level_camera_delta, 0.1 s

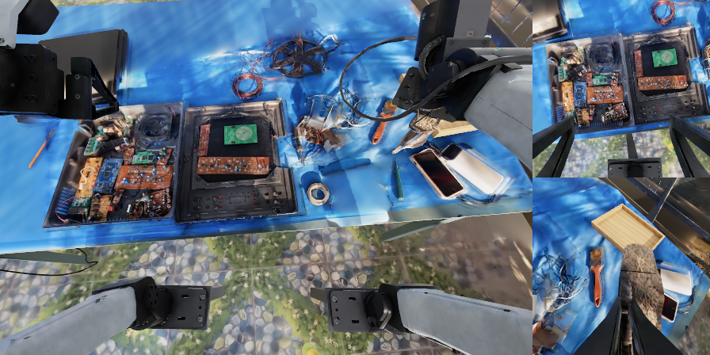R 324 337 327, 56 64 52, 78 -20 -59, 9. L -266 230 220, 1 88 47, 100 1 -4, 98. Camera 541, -1 91 42, 100 1 0

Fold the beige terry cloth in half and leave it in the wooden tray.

R523498532493477498491 L500500500
